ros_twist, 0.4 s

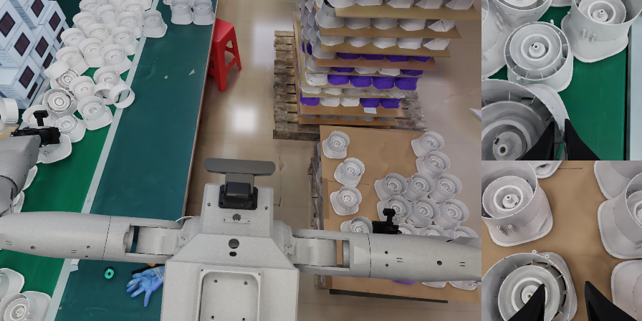R 253 -648 159, 65 -2 -76, -4 -100 -1, 35. L 480 804 447, 64 8 -77, 14 -99 1, 9. Camera -187 -15 1496, 49 2 -87, 5 -100 1

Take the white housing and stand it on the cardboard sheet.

right_twist: {linear: {x: 0.001, y: 0.070, z: 0.063}, angular: {x: 0.00, y: 0.00, z: 0.16}}
right_gripper: {position: 0.036}
left_twist: {linear: {x: -0.003, y: -0.094, z: 0.008}, angular: {x: 0.00, y: 0.01, z: -0.21}}
left_gripper: {position: 0.000}
